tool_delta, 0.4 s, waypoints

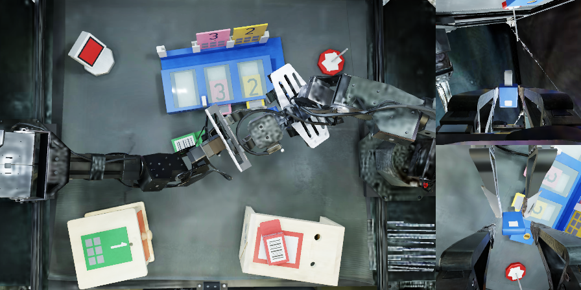R 134 675 100, -26 97 2, -51 -15 85, 42. L 117 696 93, 86 2 52, -51 -16 85, 25. Camera 853, 2 100 5, 100 -2 0

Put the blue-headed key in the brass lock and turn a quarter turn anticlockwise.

R499500503500500500497 L500500500500500500489
